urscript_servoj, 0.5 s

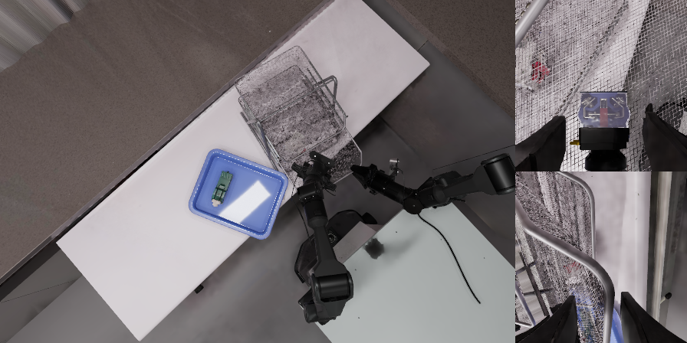R joints 68 83 -19 75 -51 67, 248 -117 109, 86 16 -49, -50 7 -86, 30. L joints -35 109 -80 -27 44 52, 343 -9 128, 17 -46 -87, -95 -33 -1, 55. Camera 347 258 1288, 11 -10 -99, -67 -75 0
servoj([1.1791, 1.4553, -0.3345, 1.3116, -0.8932, 1.1670]) # right
rq_move(178) # right
servoj([-0.6166, 1.8939, -1.3947, -0.4631, 0.7658, 0.9150]) # left
rq_move(115) # left

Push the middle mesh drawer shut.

servoj([1.1238, 1.4673, -0.3394, 1.2733, -0.8690, 1.1744]) # right
rq_move(255) # right
servoj([-0.5755, 1.8284, -1.4093, -0.4356, 0.8844, 0.8897]) # left
